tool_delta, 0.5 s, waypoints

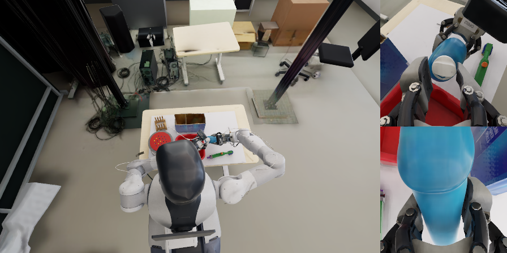R 169 1174 533, -88 46 9, -9 -35 93, 49. L 120 1085 493, 74 36 57, 60 3 -80, 33. Camera 1294, 0 87 49, 100 0 0

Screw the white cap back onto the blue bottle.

R501500501502500500459 L492499510479499531467
